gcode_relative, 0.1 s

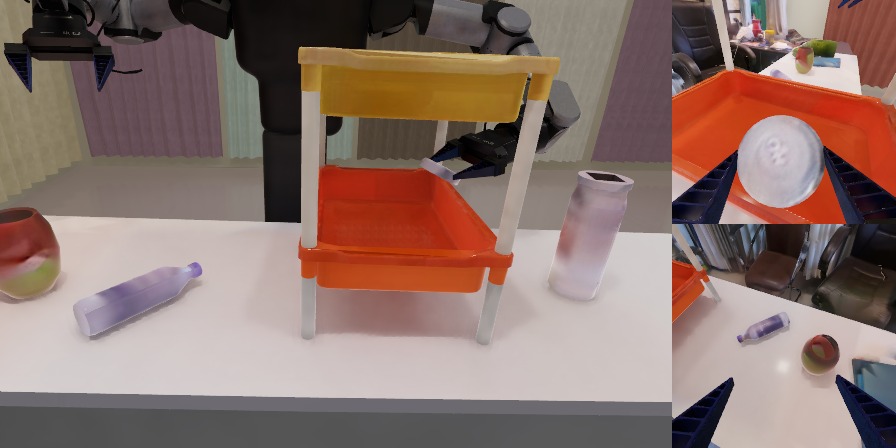R 334 -408 331, 71 32 -62, 40 -92 -1, 103. L 339 297 202, 35 -91 -22, -92 -38 8, 82. Camera 1118 51 412, -92 4 -40, 3 100 4

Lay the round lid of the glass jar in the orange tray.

T2 G91 G1 X-0.9 Y-5.6 Z-2.6 A-0.5 B-0.4 C-0.5 S41.0
